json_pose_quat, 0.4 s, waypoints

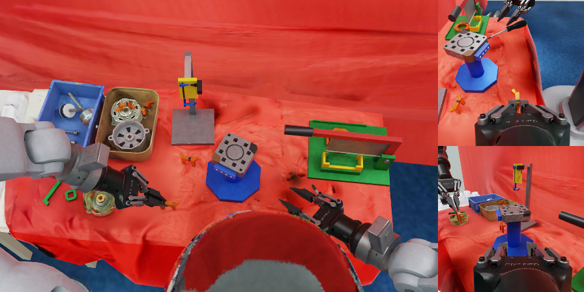R 374 -81 127, 54 77 -33, 82 -57 0, 35. L 329 184 117, 3 -68 -73, -100 -5 0, 8. Camera -33 21 1107, 46 5 -89, 12 -99 0
{"right": {"position": [0.374, -0.081, 0.127], "rotation": [0.266, -0.724, -0.378, -0.513], "gripper": 0.035}, "left": {"position": [0.329, 0.184, 0.117], "rotation": [0.254, 0.673, -0.643, 0.265], "gripper": 0.008}}

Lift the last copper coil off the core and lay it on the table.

{"right": {"gripper": 0.034}, "left": {"position": [0.324, 0.226, 0.071], "rotation": [0.275, 0.596, -0.717, 0.234], "gripper": 0.000}}
